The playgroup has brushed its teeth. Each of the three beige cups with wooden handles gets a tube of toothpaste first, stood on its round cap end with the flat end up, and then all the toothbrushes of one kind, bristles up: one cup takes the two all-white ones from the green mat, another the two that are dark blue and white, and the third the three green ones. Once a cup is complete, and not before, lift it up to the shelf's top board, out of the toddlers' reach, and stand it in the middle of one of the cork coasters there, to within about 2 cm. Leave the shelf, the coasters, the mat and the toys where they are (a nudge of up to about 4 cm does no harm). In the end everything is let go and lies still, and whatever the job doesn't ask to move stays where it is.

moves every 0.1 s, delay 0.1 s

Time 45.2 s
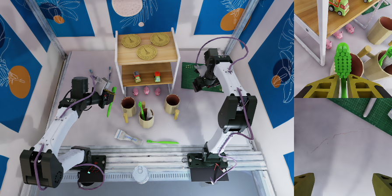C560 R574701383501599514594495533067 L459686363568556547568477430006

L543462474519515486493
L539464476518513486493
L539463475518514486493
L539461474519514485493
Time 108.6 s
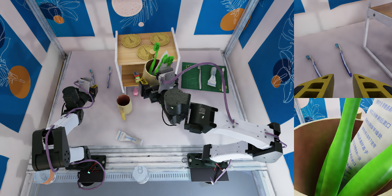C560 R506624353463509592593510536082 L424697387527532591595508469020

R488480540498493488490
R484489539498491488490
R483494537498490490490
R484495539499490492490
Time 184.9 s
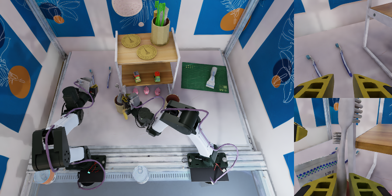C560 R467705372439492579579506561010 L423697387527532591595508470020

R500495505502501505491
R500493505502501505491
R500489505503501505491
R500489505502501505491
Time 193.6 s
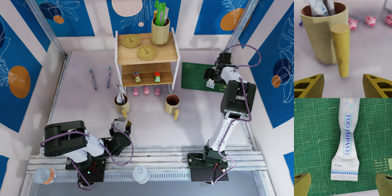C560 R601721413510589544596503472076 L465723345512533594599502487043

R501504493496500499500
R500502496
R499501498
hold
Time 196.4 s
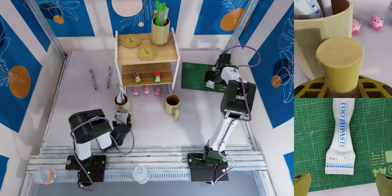C560 R601722411511591541596501472076 L466728358512534593599500487019

L500500499500501500481
L500492496
L499484493
L498476489
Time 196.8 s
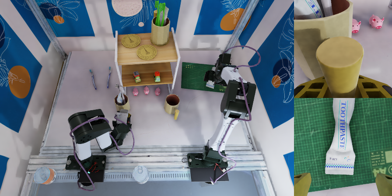C560 R601722411511591541596501472076 L466727358513535593599501486019

L495471487
L492477486
L487484486499495502490
L485492490499494503490
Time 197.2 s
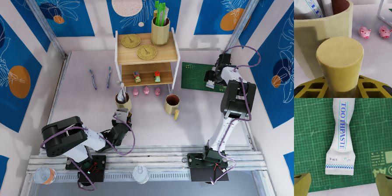C560 R601722411511590541596501472076 L469717354518533593598498481019

L485494493500493503490
L487496498501493501490
L490494500502493499490
L492492502503493497490
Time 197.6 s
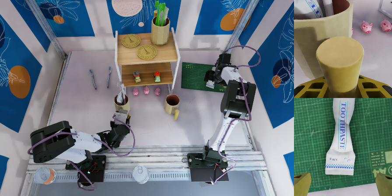C560 R601722411511590541596501472076 L467718352516537591598504481019

L493490502503493496490
L494488503504493495490
L495487503504493494490
L496488503504494495490
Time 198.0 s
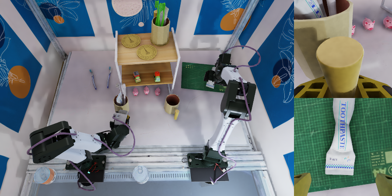C560 R601722411511590541596501472076 L466717351514537592599503483019

L498491503503496496490
L499494502502497498490
L501496502
L502496501
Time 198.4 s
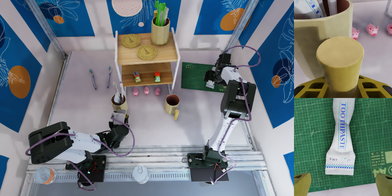C560 R601722411511590541596501472076 L464716352511534593599501488019

L503498501
L502499500
hold
hold
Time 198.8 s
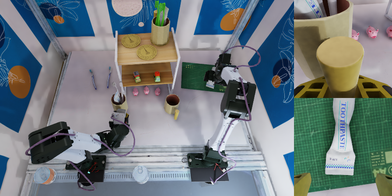C560 R601722411511590541596501472076 L465715352511534593599500488019

hold
L500490492500502500490
L499480484
L499469479500504500490
L497468478499503502490
L497468478498504507490
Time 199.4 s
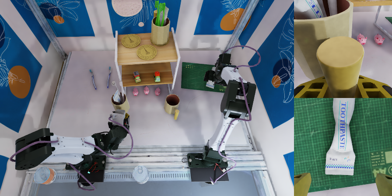C560 R601722411511590541596501472076 L468703346520529594598492482019

L499468478497504510490
L502461480497505511490
L503456483498506511490
L504453487499505511490
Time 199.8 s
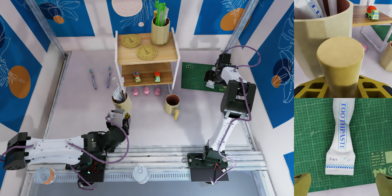C560 R601722411511590541596501472076 L472682339529529591596491473019

L505453489499505511490
L508452493499505511490
L511452496499505511490
L514453501499505511490
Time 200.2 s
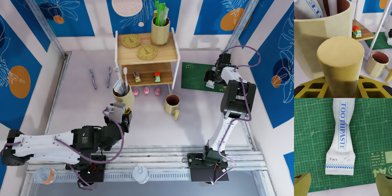C560 R601722411511590541596501472076 L476663337533529590594490469019

L517454503499506512490
L520455507499506512490
L522456511498507512490
L520458520498506511490
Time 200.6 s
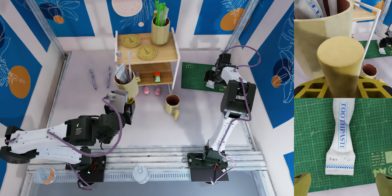C560 R601722411511590541596501472076 L482642339535528589594491466019

L520459526498506511490
L519463533499507511490
L520467538499508510490
L518479539498509510490
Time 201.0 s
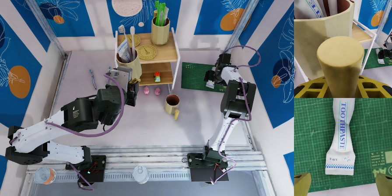C560 R601722411511590541596501472076 L485624350533528590594493467019

L517487539498509509490
L516493537498510509490
L515498538498510507490
L513499540498510506490
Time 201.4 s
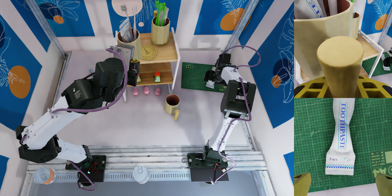C560 R601722411511590541596501472076 L485617363532530590594497467019

L512500542499510504490
L511503543499510503490
L510505544500510502490
L510505544500510501490
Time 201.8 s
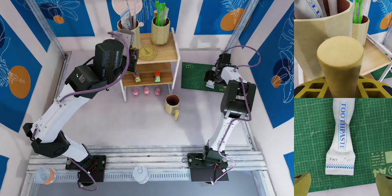C560 R601722411511590541596501472076 L483618377531534589594499467019

L509505545501509500490
L508504545503509499490
L507504545504509498490
L506504545505508497490
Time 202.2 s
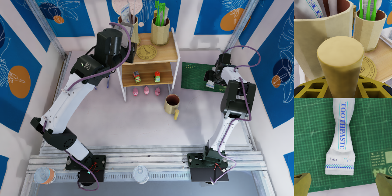C560 R601722411511590541596501472076 L480623390531539587594501466018

L505505546506507496490
L508501536506507496490
L509501531507507496490
L509503529506507497490
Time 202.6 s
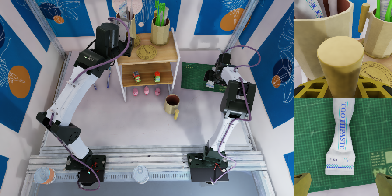C560 R601722411511590541596501472076 L478626400530538587595500467018

L510512524506507497490
L510520520504507498490
L511522514503507499490
L510511508505507498490
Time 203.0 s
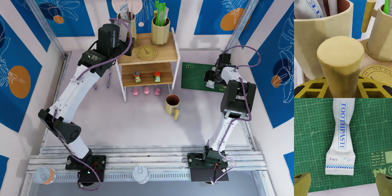C560 R601722411511590541596501472076 L478635404530541586594500466018

L508498506508506496490
L506492505509506495490
L505493502508506496490
L504492501507506497490
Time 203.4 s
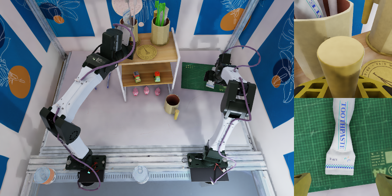C560 R601722411511590541596501472076 L479638406531539587594500466018

L504495501506506497490
L504497501506506497490
L504500501505505497490
L504500501505505498490
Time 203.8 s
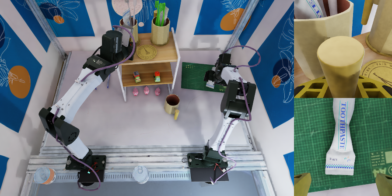C560 R601722411511590541596501472076 L479639406532537587594500466018

L504499502504505498490
L504499501503506499490
L505498501503506499490
L504498501503506499490
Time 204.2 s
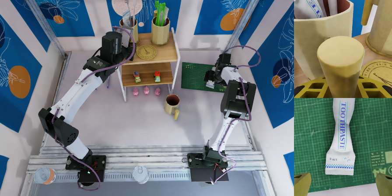C560 R601722411511590541596501472076 L479639406532536588594500466018

L504498501503505499490
L504498501502505499490
L503498500502504499490
L503498499501503499490
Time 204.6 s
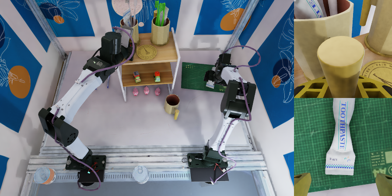C560 R601722411511590541596501472076 L480639406535535587593500463018

L502498499
L502497499
L500498499
L499498500
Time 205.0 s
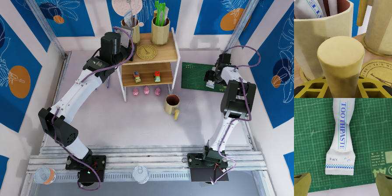C560 R601722411511590541596501472076 L480639406537534586592499461018

L499497500
L499498500
L499498500
L499498500
L499498500
L499498500
L499498500
L500498500
L500498500
L500498500
L500498500
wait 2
R500515503500502500500 L500498500
R500530506500504500500
R500532506500504500500
R501535502498505500500
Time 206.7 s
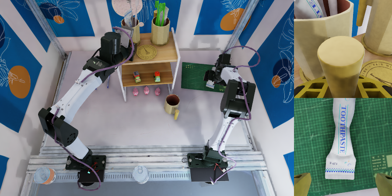C560 R602727413512590542596501471076 L481639406537534586592499461018

R500530503499505500500
R500524505500504499500 L500498500
R500523503500504499500
R499522500499503499500
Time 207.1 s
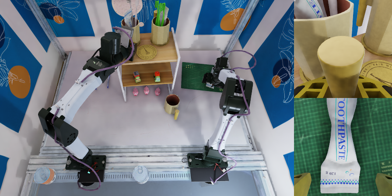C560 R602733415512590541595502468076 L481639406537534586592499461018

R499520498499503499500
R499518497499502499494 L500498500
R499517497499502499494
R499514497499502499490 L500502500
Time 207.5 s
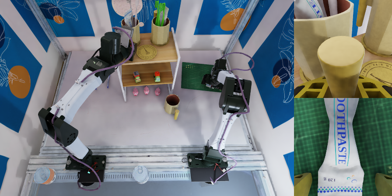C560 R602736415512590542595502468071 L481639406537534587592499461018

R499512497499502499493 L500507500
R499512496498502499476 L500507500500500500526
R498512496498502499479 L500507500500500500526
R498512496498501500489 L500508500500500500521
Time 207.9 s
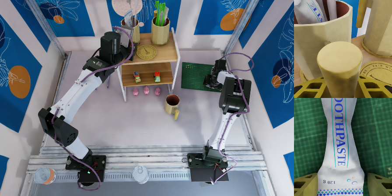C560 R602736415513590542594502467051 L481636406538530588592499461043

R498511496498501500493 L500519500496500502500
R498511496498501500493 L501529502493500504500
R498511496498501500493 L501534503492500505500
R498498495 L496526489493500504500
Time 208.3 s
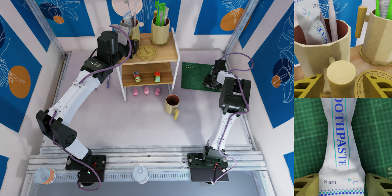C560 R602737415514590542594500467051 L480635405538528588592499461043

R498486494 L490514475494500503500
R498483494 L489503473496500502500
R495475492496504506490 L482487466496498500500
R492467490495507511490 L479485464494496499500
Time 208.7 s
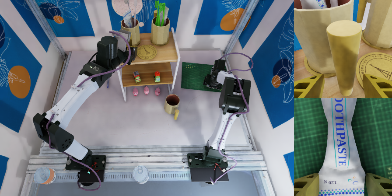C560 R602736415514590541594501466051 L477637400537532587592499461043

R491463490494508514490 L479494464490495500500
R488459488495508516490 L471501474486493500495
R485456487496509517490 L463504484483491500495
R484457484496509516490 L461502491483490500500
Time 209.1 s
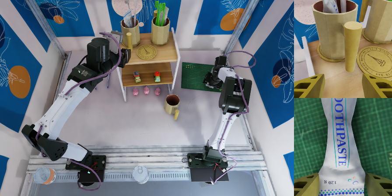C560 R598732412505594533591509459051 L470634391533538586594496466039

R483455482497509516490 L455508498482489499500
R482451482497510516490 L458518503480490499500
R481449483498510517490 L460529507478491499500
R479449482498510517490 L466538511477493499500
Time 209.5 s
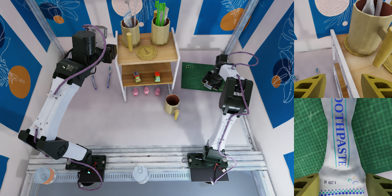C560 R593727408495596526585518450051 L453632393520547586598492482039

R477451480498510517490 L470542511478495499500
R476452478497510517490 L472540512479495498500
R482458483499507513490 L483529507484498498500
R480457483498507513490 L485528508485497497500
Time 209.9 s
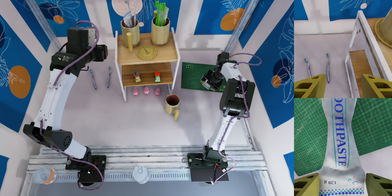C560 R588721403484596522577526442051 L442642398512562578599490492039

R478457482498507514490 L485531508485497497500
R475454480497508515490 L479536513484495497500
R480457483499506512490 L484531510487497498500
R478456482499507513490 L486534509486497498500
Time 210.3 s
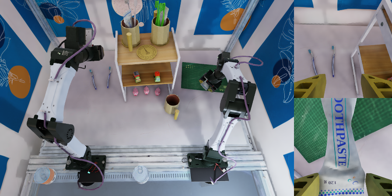C560 R584717399476595519569531435051 L435650402508569571599489499039

R475456481498507514490 L487534509487497498500
R471455477496507516490 L483541513485496498500
R475460480497505513490 L487534510487497498500
R474460478497505514490 L488536509487497498500
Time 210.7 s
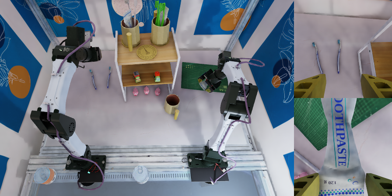C560 R579712396467593517561535429051 L430660406504576565599490505039

R473459477496506515490 L488535509487497497500
R469456474495507517490 L485540511486496497500
R474462476496505514490 L488535509487496498500
R473463474495506514490 L488538507487496498500
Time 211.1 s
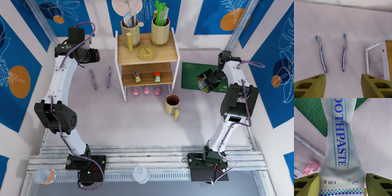C560 R573707393459590516553538424051 L425669410502582558599491510039

R472463472494506516490 L488537507487496498500
R469462468492507518490 L484541510487495498500
R474466472493505515490 L487535507488495498500
R473465471493505515490 L487539506487495498500
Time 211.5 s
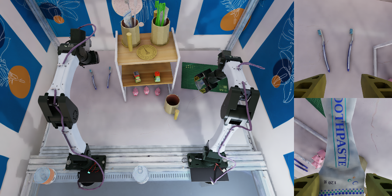C560 R568702389450585515543540419051 L422679413500586551599492514039

R471465470492505516490 L487539507488495498500
R468462467491506518490 L483543509487494498500
R473465471493505515490 L486537506488495498500
R473465472492505516490 L486538506488494498500
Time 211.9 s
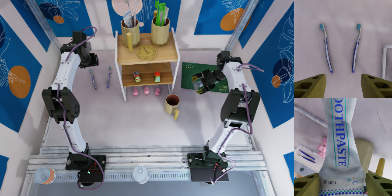C560 R562697385442581514535539415051 L418689417498590544598493518039

R473464471491505517490 L486539506488494499500
R469462469490506519490 L484544507487493499500
R475466471492504516490 L486539502487494499500
R474464471492505516490 L484541501487493500500
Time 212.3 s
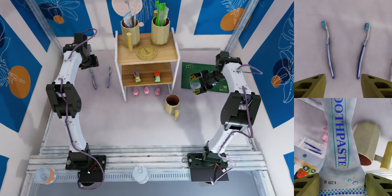C560 R557693381434575512526537411051 L415699421498592538597493523039

R474464472491505517490 L483542501487493500500
R470462470490505519490 L481546504486492500500
R475466473491504516490 L484540499487493500500
R473463473490505519490 L484544497486493500500
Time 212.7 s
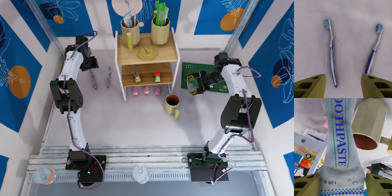C560 R551688378427568511518534408051 L411709425496594533596495527039

R471460472488506521490 L484545496486493500500
R473462473489505520490 L486539498487494500500
R470459475489505522490 L486540495487494500500
R470458477488506523490 L488537491487494500500
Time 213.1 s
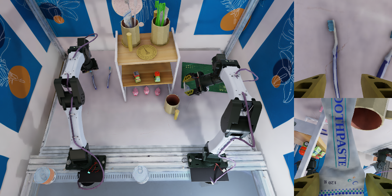C560 R545684374420559509509527404051 L408717428494596528595497531039

R475462480490505520490 L491529489488495500500
R477462485491504520490 L492523488490496499500
R480463488493504519490 L494518486490497499500
R480466488493503519490 L494516486491497499500
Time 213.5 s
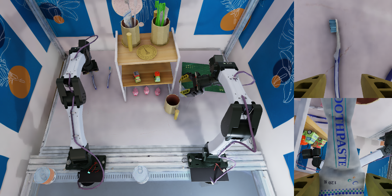C560 R539679372413548508501517402051 L407721429494596526594497533039

R482466488494502517490 L495516486491497499500
R485466489495502516490 L495516486491497499500
R487468490496501515490 L495516486491497499500
R488469489496501515490 L496515487492498500500
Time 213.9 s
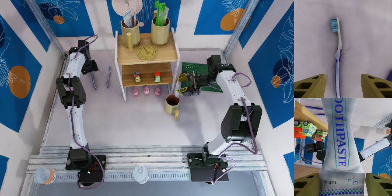C560 R535676372409540508496510401051 L406722428494597523594498534039

R488469490496500514490 L498511490493498500500
R488469490497500514490 L499505493496499500500
R490470489498499512490 L500501496
R493473488500498510490 L500499498
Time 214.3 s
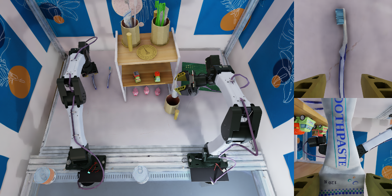C560 R532675372407535508493505400051 L406725426494598518593499536039

R495474488501498509490
R496476487501498508490
R496476487501498508490
R497477487501498507490
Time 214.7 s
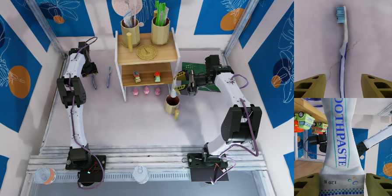C560 R532673372406533508493504400051 L406725426494598518593499536039

R497480488501498506490
R498487491500498505490
R498494495499499503490
R499499497
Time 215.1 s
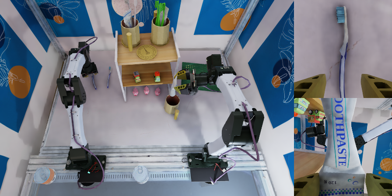C560 R531668370404527507494507400051 L406725426494598518593499536039

R500501498
R500501499
R500502499
hold
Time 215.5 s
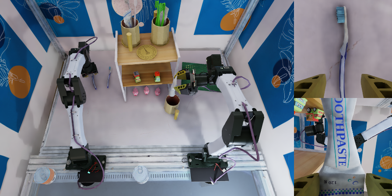C560 R531668370404527507494506400051 L406725426494598518593500536039

hold
hold
hold
hold
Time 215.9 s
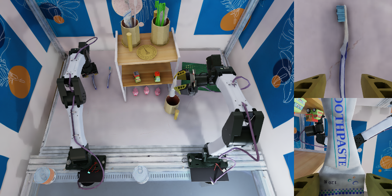C560 R531668369404527507494506400051 L406725425494598517593500536039

L501498500
R503509501501500496490 L501498500
R506518502502501494490 L500498500
R506528503503501494490 L500497501
R505536504503501495490 L500497501
R504538506505500496490 L500497501
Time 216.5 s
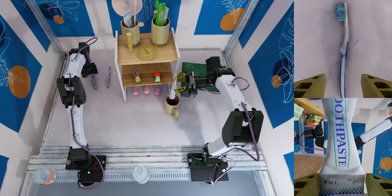C560 R531674367405529505495501400051 L406726425494598517593500536039

R504537509508500496490 L500497501
R505537511509500497490 L500497501
R506540512509500497490 L500497501
R507541513508500497490 L500497501
